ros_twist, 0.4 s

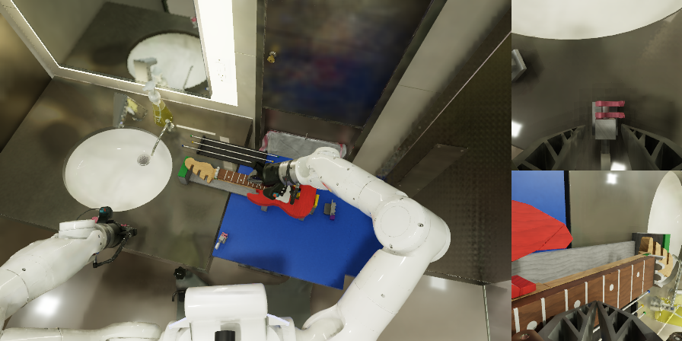R 493 -42 104, 21 72 -66, 18 64 75, 0. L 339 375 37, 34 3 -94, 8 -100 0, 31. Camera 40 -39 1083, 44 -2 -90, -2 -100 1

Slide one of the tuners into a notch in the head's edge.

right_twist: {linear: {x: 0.000, y: 0.000, z: 0.000}, angular: {x: 0.00, y: 0.00, z: 0.00}}
right_gripper: {position: 0.000}
left_twist: {linear: {x: 0.002, y: -0.001, z: -0.008}, angular: {x: 0.00, y: 0.00, z: 0.00}}
left_gripper: {position: 0.030}
